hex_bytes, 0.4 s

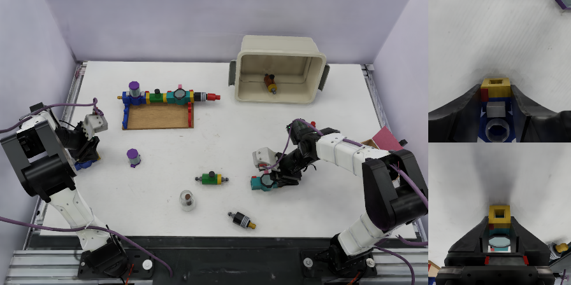R 209 923 433, -50 87 -3, 8 1 -100, 30. L -381 923 529, 52 79 33, 55 -1 -83, 30. Camera 954, 1 85 52, 100 -1 0

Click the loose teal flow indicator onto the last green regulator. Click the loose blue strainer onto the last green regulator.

7B27FD7788077F97FDFFF8777FE76C807805803FFF
